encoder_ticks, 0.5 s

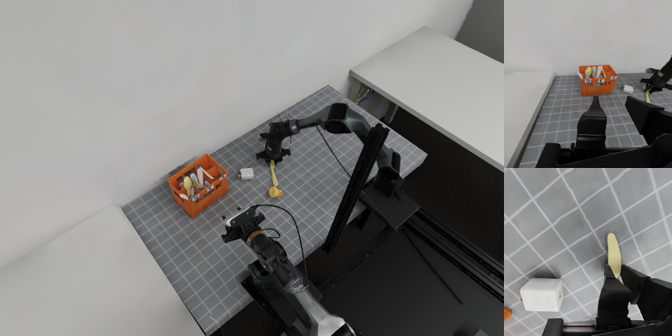R joints 33 134 -92 -7 49 68, 387 -76 13, 8 -4 -100, -51 -86 -1, 21. L joints -4 10 -7 -2 24 1, 180 284 239, 92 -9 -38, -10 -99 0, 46. Camera -286 585 1197, 47 -39 -79, -63 -78 0
2428,3574,1004,1968,2610,2820,21,2004,2165,1965,2024,2320,2054,46

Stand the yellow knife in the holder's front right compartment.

2455,3455,1065,1869,2393,2801,0,2004,2165,1965,2024,2320,2054,47
